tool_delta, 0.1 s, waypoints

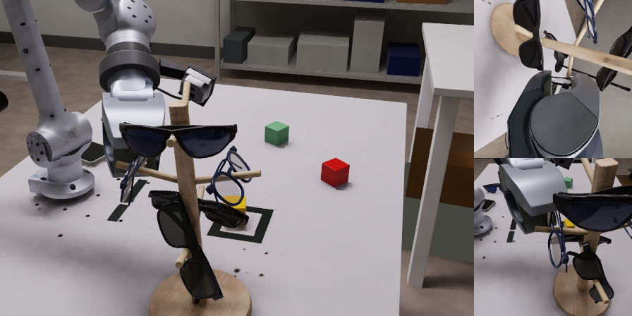R -138 369 677, 13 58 -80, 21 -81 -55, 52. Camera 594, 0 48 88, 100 0 0

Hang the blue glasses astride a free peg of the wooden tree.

R501495504499500500489
